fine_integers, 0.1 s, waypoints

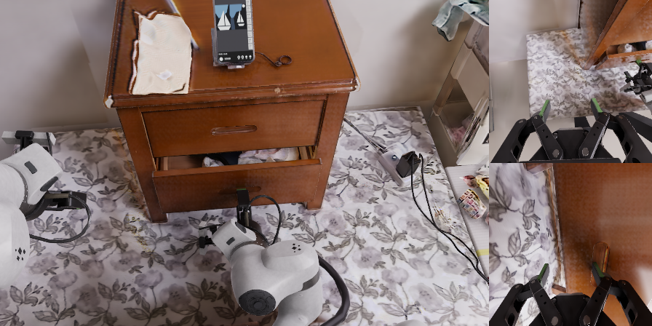R 484 7 128, 89 7 -44, 44 2 90, 91. L 345 367 380, 46 0 -89, -1 -100 -1, 90. Camera -118 15 1123, 60 -1 -80, -2 -100 0
48355,710,12817,15040,15989,10122,9080,34453,36698,37998,-30460,187,-7449,9032

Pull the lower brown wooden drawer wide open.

39448,91,9084,15265,16540,9528,9080,34454,36697,38002,-30460,187,-7450,9032
